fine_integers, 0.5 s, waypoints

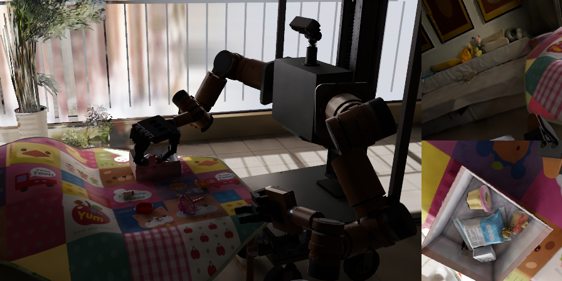R 569 -125 107, 9 -2 -100, -98 16 -9, 36, tips -88 -73 148, -116 -135 142, -65 -122 144, -37 -90 42, -19 -109 34. L 429 512 100, 91 2 -40, 16 -94 31, 151, tips -95 46 167, -184 208 114, -159 232 111, -37 91 42, -19 109 34. Camera 942 1615 843, -32 -88 -34, -94 34 0
56937,-12537,10712,-19908,23526,-1124,3551,-8754,-7336,14844,-11590,-13548,14161,-6549,-12244,14433,-3708,-9003,4242,-1895,-10884,3432,42921,51240,10044,24502,4546,16024,15100,-9478,4633,16691,-18374,20807,11438,-15944,23154,11097,-3706,9059,4244,-1887,10943,3401

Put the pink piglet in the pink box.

51241,-18478,16704,-20012,23387,-1075,3327,-8754,-7336,14844,-11599,-13559,14161,-6591,-12307,14456,-3709,-9028,4297,-1908,-10914,3457,42920,51240,10043,24502,4546,16024,15100,-9428,4608,16697,-18367,20801,11447,-15918,23134,11130,-3741,9080,4176,-1898,10948,3377
